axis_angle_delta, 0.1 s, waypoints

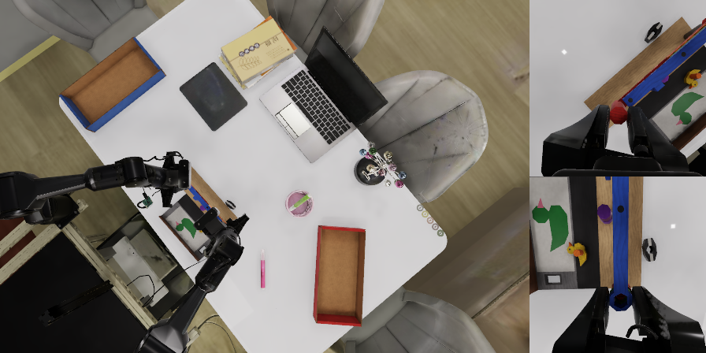R 390 -125 81, 0 21 -98, 100 4 1, 23. L 380 72 101, 22 -23 -95, -67 -74 3, 18. Camera 533 -142 1063, 6 7 -100, 77 -64 0

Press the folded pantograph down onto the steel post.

right position: 1.0 -0.1 -0.8; rotation: 0.15 -0.98 0.13 2.5; gripper: 1.6
left position: 0.6 -0.3 -1.0; rotation: -0.16 -0.48 0.86 0.6; gripper: 0.0
